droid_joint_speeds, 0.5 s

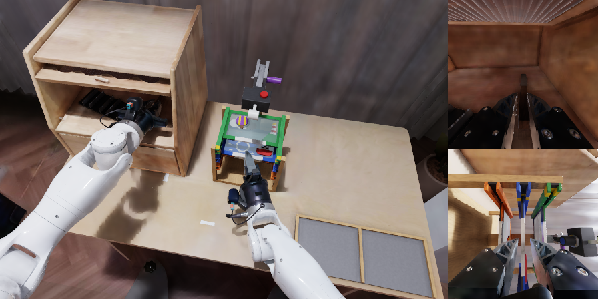R joints -73 -56 37 -88 -48 22 -18, 545 -72 140, 94 33 0, 0 0 100, 21. L joints 62 -54 -58 -85 -48 21 16, 658 232 197, 95 -10 -30, -11 -99 -1, 14. Camera 84 -72 861, 55 9 -83, 15 -99 0

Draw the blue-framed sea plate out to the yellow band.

[-0.13, 0.12, -0.01, -0.24, -0.02, 0.12, 0.00, 0.75, 0.00, 0.00, 0.00, 0.00, 0.00, 0.00, 0.00, 1.00]
